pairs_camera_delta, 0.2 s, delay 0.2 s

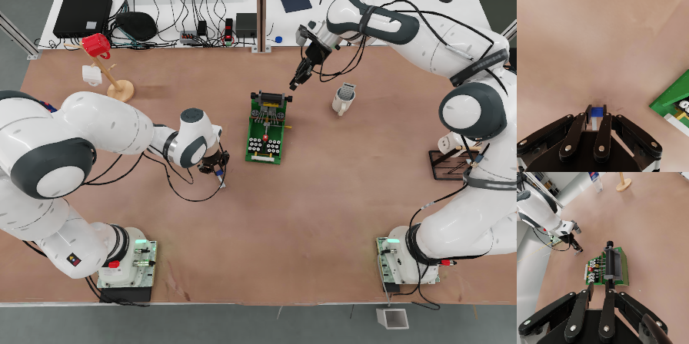R 132 -329 992, -51 60 62, 8 -68 73, 28. L -167 -6 1094, 9 47 88, 86 -48 16, 27. Camera 1054, -1 -35 -94

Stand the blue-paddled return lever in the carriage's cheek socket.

R: position x=-43 y=+48 z=-120 rotation rx=+22.8 ry=-3.0 rz=-13.5 grip=-1 | L: position x=+60 y=-51 z=-68 rotation rx=-7.7 ry=+29.2 rz=+22.9 grip=-27
